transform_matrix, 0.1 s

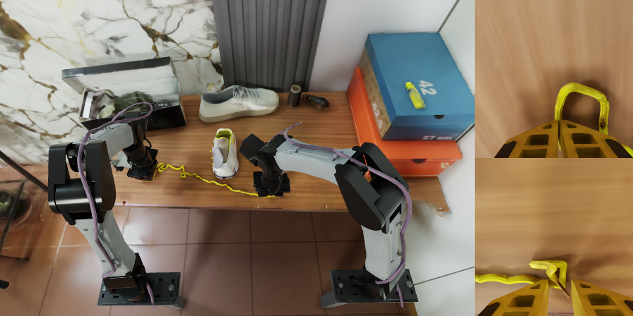R 262 -54 17, -2 -1 -100, -1 -100 1, 16. L 337 326 12, -1 0 -100, 98 -18 -1, 1. Camera -96 27 844, 51 2 -86, -1 -100 -3
right matrix: 1.000 -0.012 -0.015 0.262 -0.012 -1.000 -0.009 -0.054 -0.015 0.010 -1.000 0.017; gripper: 0.016
left matrix: 0.180 0.984 -0.014 0.337 0.984 -0.180 -0.005 0.326 -0.007 -0.013 -1.000 0.012; gripper: 0.001

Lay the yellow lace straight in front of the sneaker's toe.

right matrix: 1.000 -0.009 -0.014 0.262 -0.009 -1.000 -0.007 -0.055 -0.014 0.007 -1.000 0.018
left matrix: 0.183 0.983 -0.020 0.335 0.983 -0.183 -0.004 0.326 -0.008 -0.019 -1.000 0.013; gripper: 0.000
